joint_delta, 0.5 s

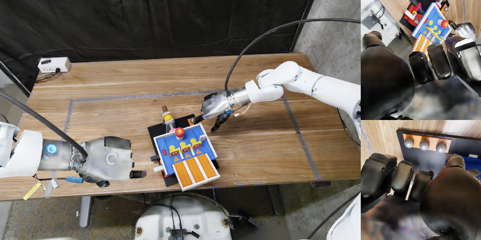R joints 25 -54 -100 -79 -40 51 -12, 499 -112 107, -6 10 -99, -37 -93 -7, 42, tips -21 -140 240, -20 -191 241, 3 -143 142, 23 -147 143, 40 -148 124. L joints 69 70 -33 -142 -8 -61 -58, 250 163 323, 28 7 -96, 25 -97 0, 71, tips -52 128 234, -53 210 234, -19 151 138, 1 153 133, 18 163 120. Camera 34 36 875, 55 -5 -83, -10 -100 0

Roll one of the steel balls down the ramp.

R506545498514443496501502t500500500i500501500m500500500r500500500 L571486394553391426412503t500501500i500499500m500500500
